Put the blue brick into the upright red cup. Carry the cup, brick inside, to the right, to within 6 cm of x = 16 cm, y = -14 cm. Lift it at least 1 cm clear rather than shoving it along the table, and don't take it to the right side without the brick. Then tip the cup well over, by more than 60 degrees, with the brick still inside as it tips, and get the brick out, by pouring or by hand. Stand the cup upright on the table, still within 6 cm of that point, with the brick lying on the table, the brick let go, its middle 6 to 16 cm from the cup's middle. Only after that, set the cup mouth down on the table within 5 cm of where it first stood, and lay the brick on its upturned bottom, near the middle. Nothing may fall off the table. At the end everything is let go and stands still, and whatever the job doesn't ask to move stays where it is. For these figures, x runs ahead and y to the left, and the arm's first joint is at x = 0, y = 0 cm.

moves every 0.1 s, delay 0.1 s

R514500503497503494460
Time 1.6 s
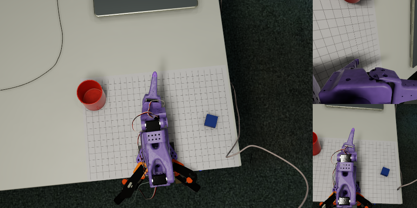C579 R498796311495585553490552415115

R528500506493507489460
R544501501485511487460
R555503495479512488467
R555504484476512494479
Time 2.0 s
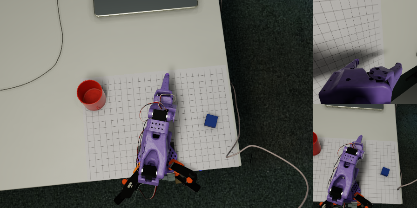C579 R511797312513591539491540409068

R552505474476511501490
R546504467480509506500
R541503463484508510500
R528502470490507509500
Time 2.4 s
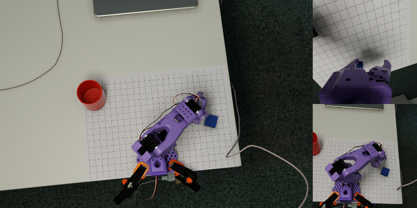C579 R533798302516598508480511403053

R516502478494505507500
R507502488497502505500
R501501496499502502500
R499500498
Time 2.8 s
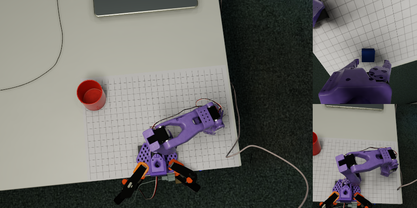C579 R539799295509600500475502403052

R499500498
R499501498
R499501498
hold
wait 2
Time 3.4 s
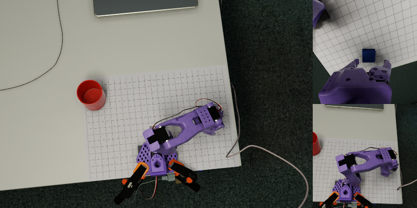C579 R539799294508600500475502403052

hold
R501508502500499500500
R502516504500498499500
R501517503
R498515501
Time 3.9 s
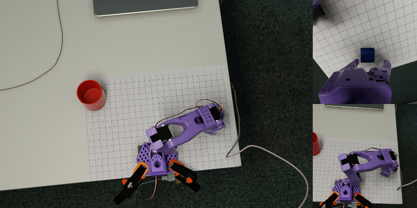C579 R541802295510599500475503403052

R498508502
R498503502
R499501502
R499501502
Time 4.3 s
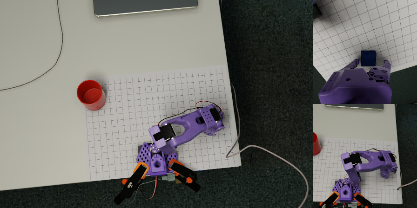C579 R540805295509600500475503403052

R499501502
R499501502
hold
hold
hold
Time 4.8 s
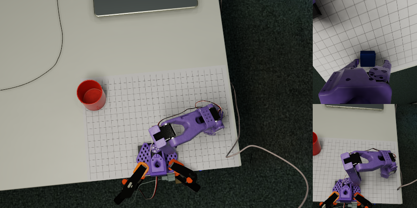C579 R540805295510600500476503403052

hold
R500500500500500500460
R500500500500500500460
R499500500500500500460
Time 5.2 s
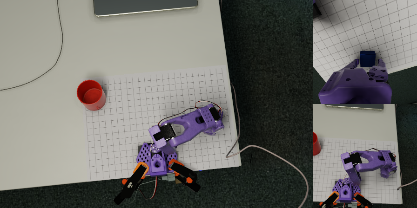C579 R540805295510600500476503403036

R500500500500500500470
R500500500500500500470
R500500500500500500470
R501487503501502498490
R502474506503505495490
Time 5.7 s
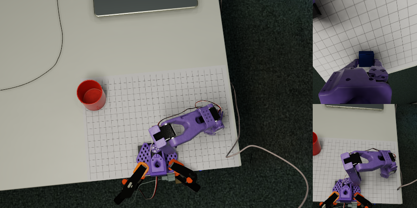C579 R540805295510600500476503403032

R504480518512517487490
R504492528521527482490
R499497530526527485490
R496497530530526490490
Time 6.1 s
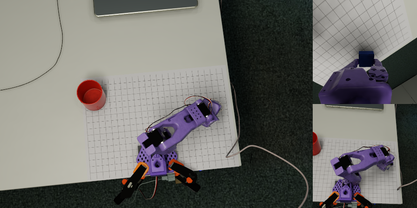C579 R541799304529594516451529417032

R493498530532524495490
R492498529534521500490
R490498528535519504490
R487500526535516509490
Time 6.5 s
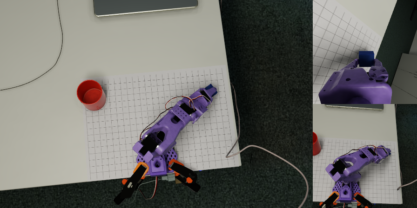C579 R538798317543577547430562463032

R485501525534513512490
R485502523532511516490
R485499522531508517490
R485498522530505518490
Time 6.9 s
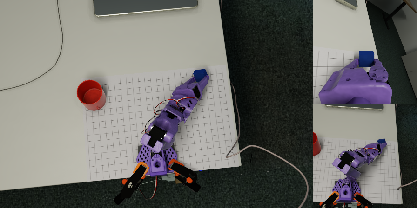C579 R531797328542553574415552510032

R483499521530504522490
R480500520530502525490
R484506516523499520490
R489514511515499514490
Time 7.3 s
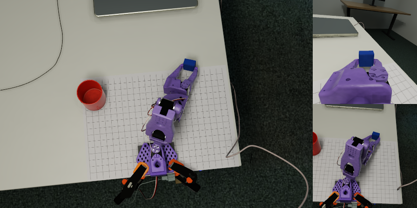C579 R523798335531530590405512529032

R495514506508499507490
R499513502
R501506502
R501501502
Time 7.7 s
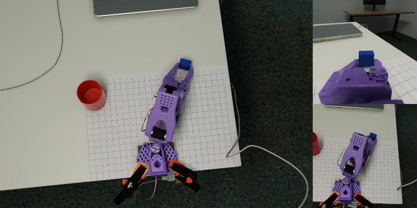C579 R521803337528524593404501528032

hold
hold
R500500501500500501514
R499499502500500501512
R497496500498499501510
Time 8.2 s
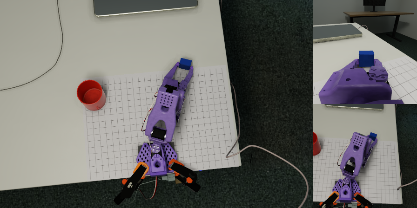C579 R521803337528524593404501528036

R495495496496499501500
R497489496494499501500
R499484499492500502500
R500483500491499499500
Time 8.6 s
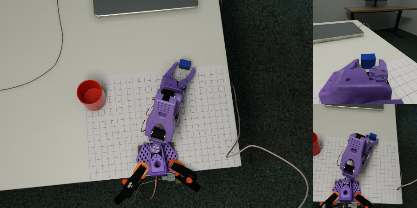C579 R520800337526531592404500527042

R500485500489498496500
R502487501485496492500
R504488501484494489500
R504491501479489485500
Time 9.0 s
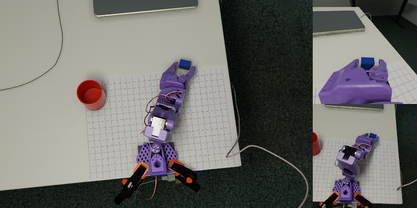C579 R520797336525547585403509523042

R504495501474484482500
R505498500470480482500
R505500499466475483500
R505500499466472486500
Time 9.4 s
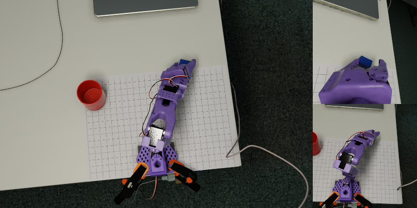C579 R520796336519576562410538482042

R506499499468470489500
R506499499469468493500
R505498499470467497500
R505498499475470501500
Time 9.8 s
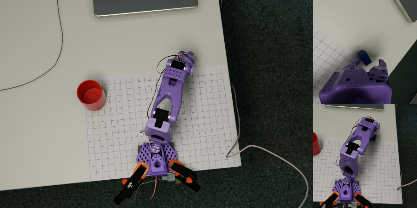C579 R521796336510596525440526425042

R505498499479474503500
R504499499486483503500
R504499500493491502500
R504499499497496501500
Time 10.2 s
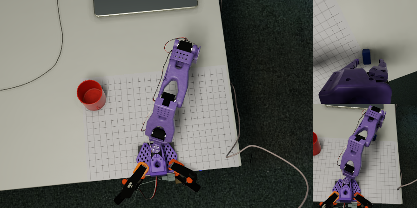C579 R521796336504600502468503405042

R504499498
R503499498
R503499498
R503499498
R503499498
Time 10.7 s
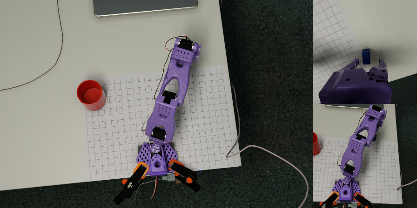C579 R521796336503600499471500404042

R502499499
hold
hold
hold
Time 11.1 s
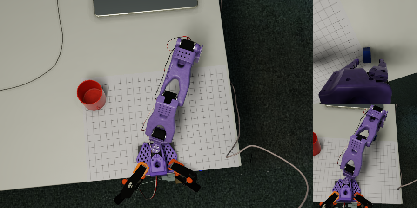C579 R522796336503600499471500404042

hold
R498506502
R495514504
R496514504
R497512501
R496507502
